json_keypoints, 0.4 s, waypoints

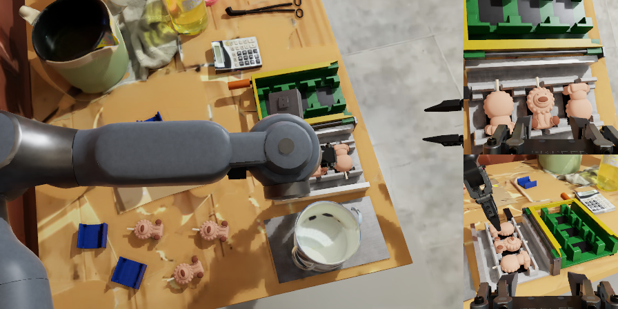R 494 -298 130, 14 84 -53, 99 -16 0, 55. L 441 -101 76, 28 -25 -93, 5 -96 28, 42. Camera 158 -8 868, 35 8 -93, 3 -100 -7
{"right": {"points": [476.8, -398.1, 194.0, 456.6, -291.8, 130.1, 530.7, -304.1, 130.2]}, "left": {"points": [407.5, -70.6, 187.5, 442.7, -131.0, 85.1, 439.3, -71.1, 67.7]}}

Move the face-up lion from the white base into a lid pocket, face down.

{"right": {"points": [476.8, -398.4, 193.8, 457.2, -292.1, 129.9, 530.1, -304.3, 130.1]}, "left": {"points": [394.9, -68.9, 186.2, 428.5, -128.0, 82.3, 421.4, -67.2, 65.0]}}
